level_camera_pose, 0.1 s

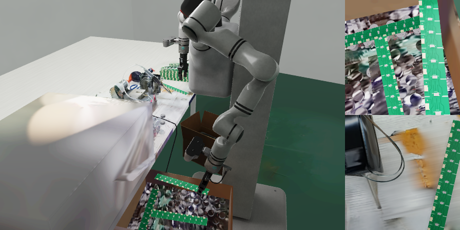R 59 605 1521, -1 100 0, 48 0 88, 49. L 110 785 821, -21 95 22, 43 -11 90, 30. Camera 721, 0 49 87, 100 0 0
R515651630499600500548500588049 L528696455479595522543489590030

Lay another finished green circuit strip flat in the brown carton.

R515651633499600500555500583050 L527697455478595522537487592000
